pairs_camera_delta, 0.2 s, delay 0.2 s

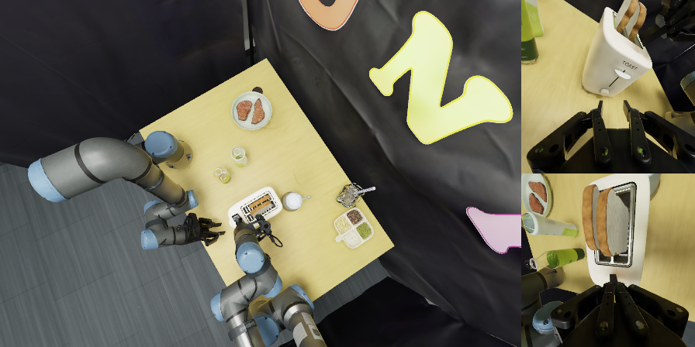R -83 199 951, -18 -15 97, 47 85 22, 0. L -181 253 1041, 80 1 60, 44 66 -61, 42. Camera 1158, 0 -15 -99

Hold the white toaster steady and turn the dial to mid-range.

R: rotation rx=+0.0 ry=+0.0 rz=+0.0 grip=-1 | L: position x=+3 y=+5 z=+36 rotation rx=-0.6 ry=+1.5 rz=-0.3 grip=-1
